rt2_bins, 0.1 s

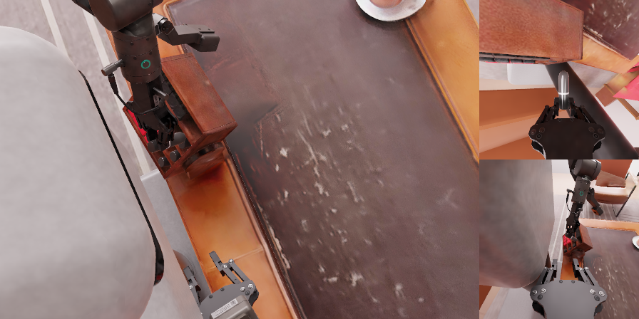R 105 -41 371, -10 90 -42, 99 11 0, 31. L 114 180 229, -17 -49 -86, 41 -83 39, 19. Camera 141 -73 1124, 9 19 -98, 91 -42 0

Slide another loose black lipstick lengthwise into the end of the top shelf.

0 128 128 128 128 128 128 146 131 128 125 128 128 128 255
